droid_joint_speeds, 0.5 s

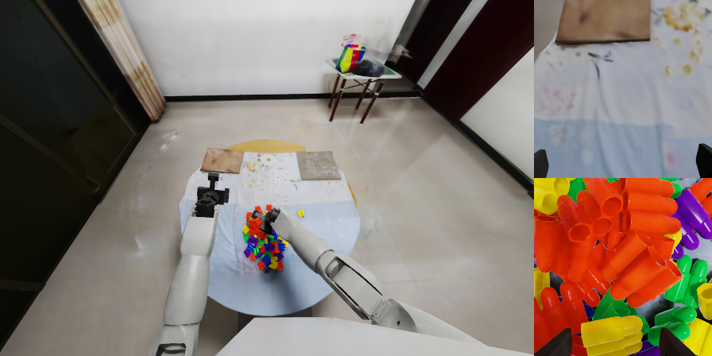R joints -23 -1 45 42 18 -32 33, 533 70 63, 13 29 -95, 91 -42 -1, 53. L joints -4 9 1 -100 -1 44 1, 604 302 347, 78 10 -62, 0 -99 -17, 89. Torso joints -52. Base. Camera 160 58 1044, 60 0 -80, 0 -100 0

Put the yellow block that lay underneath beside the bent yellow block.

[-0.06, 0.10, -0.01, -0.24, -0.01, 0.11, -0.06, 0.40, 0.00, 0.00, 0.00, 0.00, 0.00, 0.00, 0.00, 0.01, 0.000, 0.000, 0.000, 0.000]
